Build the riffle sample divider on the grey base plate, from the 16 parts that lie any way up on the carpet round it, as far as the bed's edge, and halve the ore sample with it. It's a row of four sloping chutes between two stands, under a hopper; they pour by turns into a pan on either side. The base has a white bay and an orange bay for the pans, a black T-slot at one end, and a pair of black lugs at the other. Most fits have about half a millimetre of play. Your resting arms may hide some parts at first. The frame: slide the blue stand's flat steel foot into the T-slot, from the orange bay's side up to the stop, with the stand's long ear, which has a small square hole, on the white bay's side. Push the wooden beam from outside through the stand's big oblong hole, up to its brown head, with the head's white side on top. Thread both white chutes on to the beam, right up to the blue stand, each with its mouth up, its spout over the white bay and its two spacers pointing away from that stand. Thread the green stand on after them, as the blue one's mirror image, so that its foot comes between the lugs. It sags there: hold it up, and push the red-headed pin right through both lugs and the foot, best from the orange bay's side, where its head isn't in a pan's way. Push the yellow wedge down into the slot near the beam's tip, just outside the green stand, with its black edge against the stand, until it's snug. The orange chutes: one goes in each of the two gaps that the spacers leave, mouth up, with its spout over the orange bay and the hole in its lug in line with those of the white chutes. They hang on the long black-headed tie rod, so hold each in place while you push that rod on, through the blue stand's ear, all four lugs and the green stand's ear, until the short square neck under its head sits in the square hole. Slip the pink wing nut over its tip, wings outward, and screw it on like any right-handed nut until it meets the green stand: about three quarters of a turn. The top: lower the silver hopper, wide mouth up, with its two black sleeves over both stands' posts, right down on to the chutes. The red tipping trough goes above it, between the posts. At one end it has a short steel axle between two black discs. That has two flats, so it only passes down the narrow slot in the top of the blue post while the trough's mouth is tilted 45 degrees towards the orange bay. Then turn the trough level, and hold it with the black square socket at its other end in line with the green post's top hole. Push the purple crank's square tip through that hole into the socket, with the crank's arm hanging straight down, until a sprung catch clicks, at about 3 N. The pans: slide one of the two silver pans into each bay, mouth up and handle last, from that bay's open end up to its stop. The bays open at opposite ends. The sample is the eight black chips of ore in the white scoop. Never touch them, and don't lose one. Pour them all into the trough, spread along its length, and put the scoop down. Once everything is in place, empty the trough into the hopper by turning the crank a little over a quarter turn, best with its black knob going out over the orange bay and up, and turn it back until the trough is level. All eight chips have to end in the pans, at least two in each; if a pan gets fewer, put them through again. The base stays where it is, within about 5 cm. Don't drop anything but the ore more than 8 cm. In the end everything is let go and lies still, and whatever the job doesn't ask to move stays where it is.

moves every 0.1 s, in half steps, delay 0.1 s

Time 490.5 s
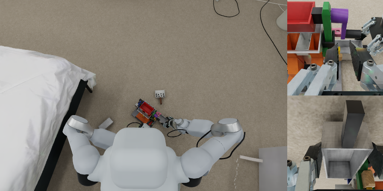C570 R540868327462586533436501423056e615728282 L516828316557547567576500436019e398749292

hold
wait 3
R494498508
R490500512500498500490
R485500514
